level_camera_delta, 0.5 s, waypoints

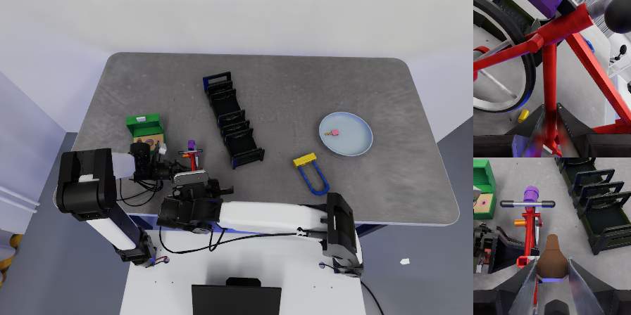R -104 672 281, -9 58 81, 99 0 11, 26. L -147 790 356, 93 33 14, 34 -64 -69, 9. Camera 852, -1 89 46, 100 1 0

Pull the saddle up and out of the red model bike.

R499519517499501499474 L500500500500500500491
